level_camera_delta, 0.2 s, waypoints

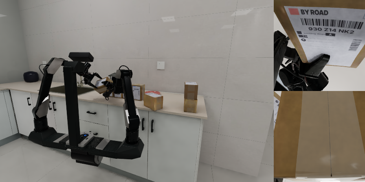R -281 224 1205, -68 1 73, -55 -67 -50, 79. L -344 202 1208, 77 61 21, 27 -60 76, 105. Camera 371, 0 22 97, 100 0 0

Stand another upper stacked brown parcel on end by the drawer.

R500500500500500500483 L506505495504498497501
